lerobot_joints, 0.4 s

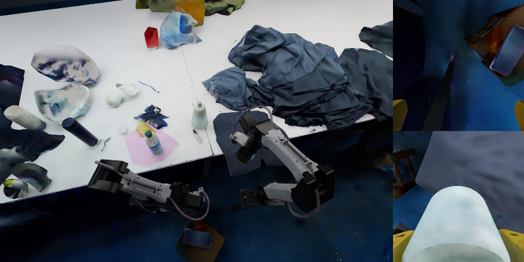R joints 24 76 61 -75 1 -25, 191 -198 129, 1 -1 -100, 76 -65 1, 70. L joints -101 71 27 -39 -4 -27, -23 94 6, 5 -16 -99, -96 -28 0, 93. Camera -122 35 905, 49 2 -87, 1 -100 -2
{"right_j1.pos": 23.8, "right_j2.pos": 75.7, "right_j3.pos": 60.9, "right_j4.pos": -75.2, "right_j5.pos": 0.9, "right_j6.pos": -25.4, "right_grip.pos": 74, "left_j1.pos": -101.0, "left_j2.pos": 70.6, "left_j3.pos": 27.5, "left_j4.pos": -38.6, "left_j5.pos": -4.0, "left_j6.pos": -26.7, "left_grip.pos": 99}

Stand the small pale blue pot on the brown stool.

{"right_j1.pos": 35.9, "right_j2.pos": 71.8, "right_j3.pos": 56.3, "right_j4.pos": -75.5, "right_j5.pos": 0.5, "right_j6.pos": -19.0, "right_grip.pos": 31, "left_j1.pos": -90.4, "left_j2.pos": 61.7, "left_j3.pos": 31.5, "left_j4.pos": -50.0, "left_j5.pos": -4.0, "left_j6.pos": -20.4, "left_grip.pos": 100}
